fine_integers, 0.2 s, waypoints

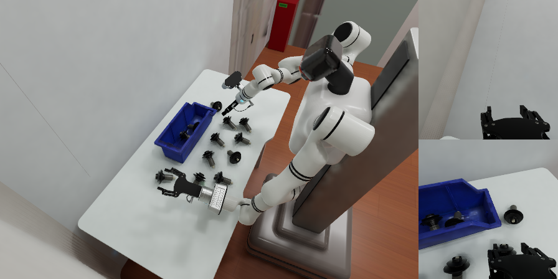R 386 -130 114, 46 -18 -87, -32 -95 3, 52. L 443 371 201, 94 16 29, 9 -97 24, 62. Camera 127 691 971, 25 -56 -79, -92 -40 0
38647,-12967,11356,28994,-4565,7526,5241,44329,37094,20106,17906,3861,24656,6200

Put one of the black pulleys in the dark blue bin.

36161,-6228,10767,29030,-4252,7562,5166,44329,37094,20106,17906,3861,24656,6200
